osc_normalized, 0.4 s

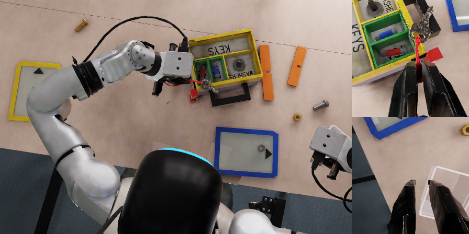R 215 -287 99, 3 26 -97, 99 -16 -1, 15. L 293 56 96, 12 -69 -71, -99 -13 -4, 7. Camera 56 7 920, 17 6 -98, 30 -95 0

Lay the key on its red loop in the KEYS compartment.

[0.000, 0.000, 0.000, 0.000, 0.000, 0.000, 0.63, 0.319, -0.135, -0.008, 0.028, 0.039, 0.232, 1.00]
